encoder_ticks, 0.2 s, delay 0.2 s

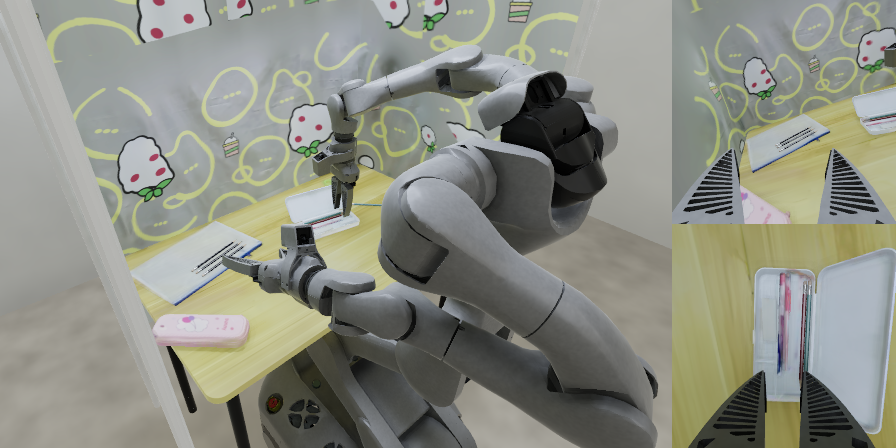R joints 12 -31 -113 -79 34 -51 58, 577 -171 54, 2 0 -100, 99 -15 2, 47. L joints 154 -18 -3 -168 27 19 -28, 370 254 204, 94 -2 -34, -12 -95 -28, 119. Camera -276 568 765, 63 -53 -56, -64 -77 0
2181,1700,759,1146,2439,1469,2703,47,3795,1843,2012,132,2359,2266,1728,119

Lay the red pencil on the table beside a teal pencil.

2165,1695,749,1180,2436,1492,2715,47,3795,1843,2012,132,2359,2266,1728,119
